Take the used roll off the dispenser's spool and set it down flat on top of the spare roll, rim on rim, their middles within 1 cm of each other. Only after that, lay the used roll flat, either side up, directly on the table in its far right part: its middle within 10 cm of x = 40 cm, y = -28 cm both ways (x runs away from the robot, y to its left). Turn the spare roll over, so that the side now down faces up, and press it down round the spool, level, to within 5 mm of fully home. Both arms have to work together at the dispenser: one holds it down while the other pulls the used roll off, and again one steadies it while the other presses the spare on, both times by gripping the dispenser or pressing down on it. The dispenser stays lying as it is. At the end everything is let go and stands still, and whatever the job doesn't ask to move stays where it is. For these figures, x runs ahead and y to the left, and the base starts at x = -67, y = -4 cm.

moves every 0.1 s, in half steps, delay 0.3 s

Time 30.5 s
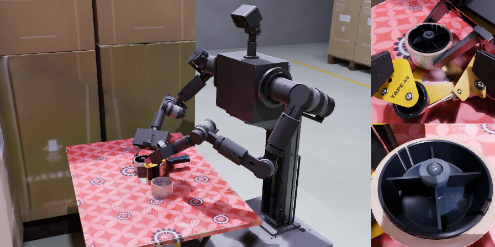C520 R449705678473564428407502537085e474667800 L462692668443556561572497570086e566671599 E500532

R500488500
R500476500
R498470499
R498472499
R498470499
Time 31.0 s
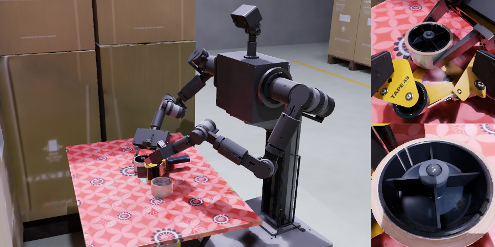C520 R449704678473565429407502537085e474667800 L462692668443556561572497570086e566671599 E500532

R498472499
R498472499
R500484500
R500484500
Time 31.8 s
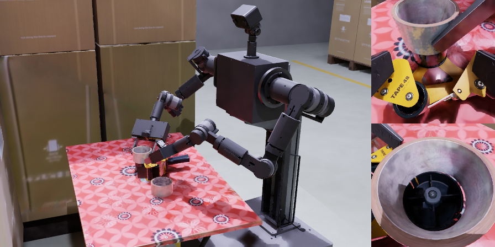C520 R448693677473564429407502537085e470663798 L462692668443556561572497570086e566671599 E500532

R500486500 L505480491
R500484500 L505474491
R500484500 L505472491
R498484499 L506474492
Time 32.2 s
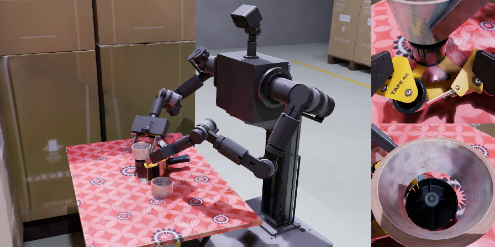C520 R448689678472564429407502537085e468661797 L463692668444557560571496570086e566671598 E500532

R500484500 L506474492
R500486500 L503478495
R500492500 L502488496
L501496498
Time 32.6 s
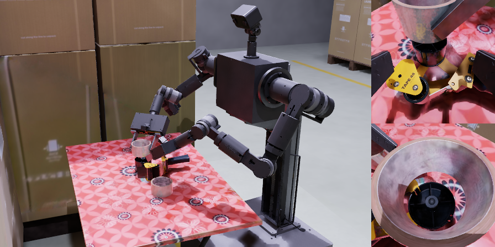C520 R448685677472564429407502537085e467660796 L465686666444557560571496570086e565670596 E500532

hold
hold
L500508482496500498500e498494490
L502526429488502492500e499480466
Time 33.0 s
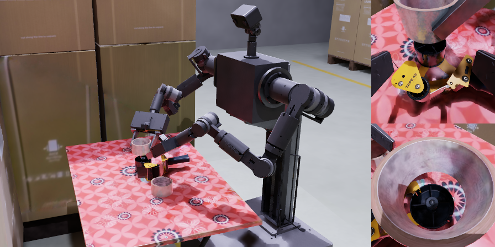C520 R448684677472564429407502537085e467659796 L465684665444557560571496570086e565668595 E500532

L508536369480504487500e502462438
L517524322476506485500e506446418
L529496306480508486500e511434412
L538464311488508489500e518426412
L540440338494508495500e523428424
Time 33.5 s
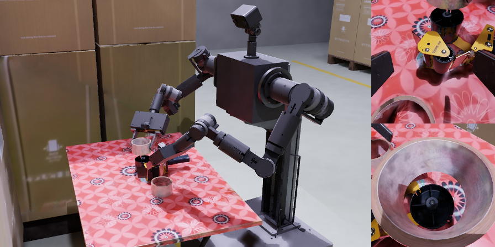C520 R448684677472564429407502538085e467659796 L466690645450567555573499568086e565663586 E500532

L538438382498506499500e522442444
L524454431e515466467
L507480477e504486488
L502496496
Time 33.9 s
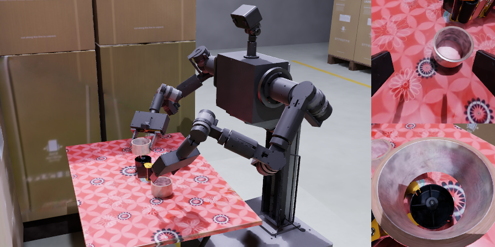C520 R448684677472564429407502538085e466659796 L474682608458575551577500563086e569650570 E500532

hold
hold
hold
R502502487500498500490e500500491
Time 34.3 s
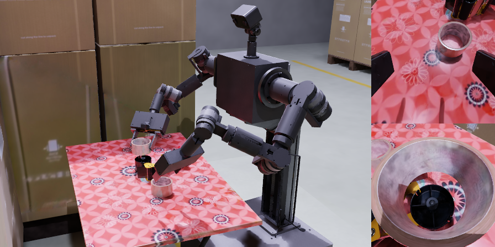C520 R448684677472564429407502538085e466659795 L477678602458575552577500563086e571646566 E500532

R511506456500496500490e499498463
R527508417499492497490e501496431
R542508387497488496490e506494404
R559504366496486498490e515486387
R569500365499486502490e524478382
R575494370498486504490e531472386
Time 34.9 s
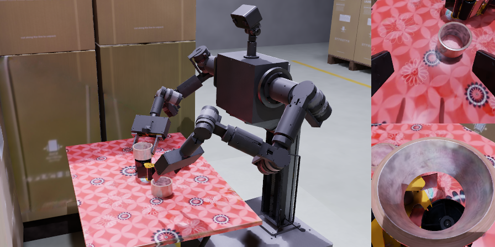C520 R451685665476565427406504534085e467658785 L476678602458575552578500563086e571646566 E500532

R571492390498486504490e534472403
R557490419500490504490e531476426
R537490449500494504490e521484455
R514494480e508494484
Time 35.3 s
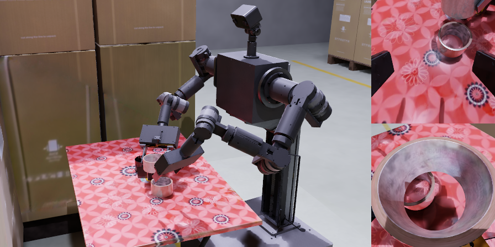C520 R463686640482564425403503526085e471655763 L476678602458575552578500563086e571646566 E500532

R504498497
hold
hold
hold
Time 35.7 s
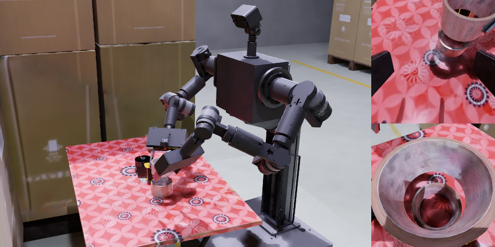C520 R473684628485563424402501520085e476652753 L477678602458575552577500563086e571646566 E500532

R497512501
R497524501
R497528501
R497526501
R496524503
R498520504
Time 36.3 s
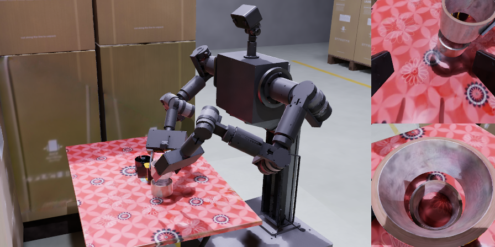C520 R472687628485563424402501520085e476653753 L477678602458575552577500563086e571646566 E500532

R499516502
R500514500
R500512500
R500512500
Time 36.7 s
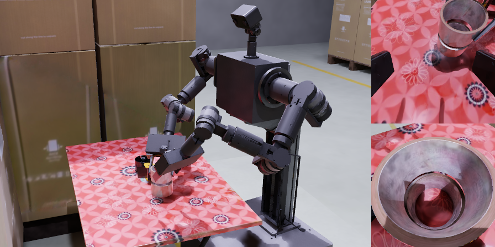C520 R472692629485563424402501520085e477655754 L477678602458575552577500563086e571646566 E500532

R500506500500500500514
hold
hold
hold
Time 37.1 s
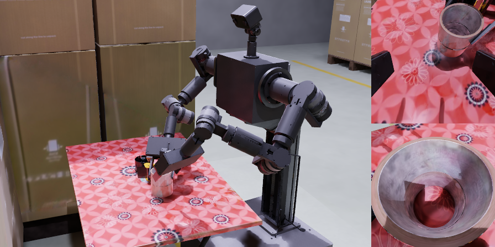C520 R472694629485563424402501520085e478656755 L477678602458575552577500563086e571646566 E500532

hold
hold
hold
hold
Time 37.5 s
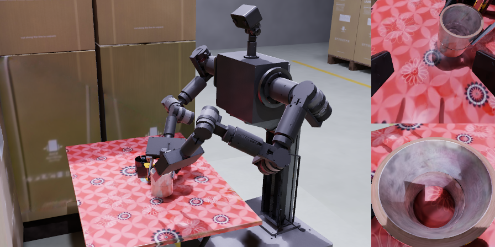C520 R472694629485563424402501520088e478656755 L477678602458575552577500563086e571646566 E500532

hold
R502498505
R502498510
R501500512
R501500512
R502498510
R502498510
R500500509
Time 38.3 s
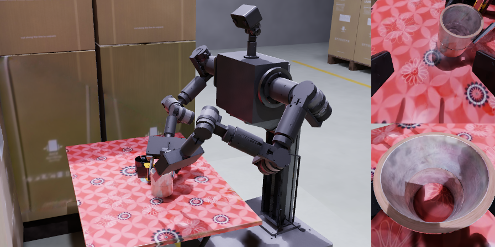C520 R472695630485563424402501520088e477657756 L477678602458575552577500563086e571646566 E500532

R499500506
R501498507
R501498507
R500500504
